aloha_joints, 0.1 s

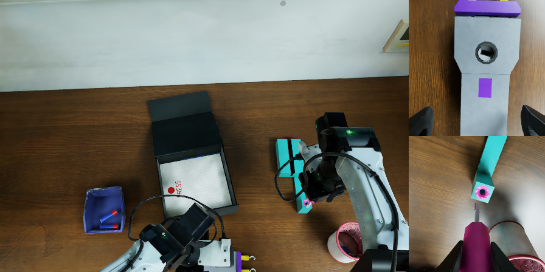R joints -3 101 86 -79 2 -18, 308 -273 155, -7 -2 -100, 25 -97 0, 21. L joints -46 89 50 -36 13 44, 187 3 68, 0 -34 -94, -100 3 0, 67. Camera 60 -7 941, 47 0 -88, -3 -100 -1
[-0.797, 1.556, 0.870, -0.624, 0.228, 0.772, 0.65, -0.057, 1.766, 1.500, -1.382, 0.030, -0.307, 0.20]

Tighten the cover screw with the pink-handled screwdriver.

[-0.799, 1.573, 0.862, -0.621, 0.237, 0.784, 0.64, -0.069, 1.764, 1.529, -1.360, 0.012, -0.355, 0.08]
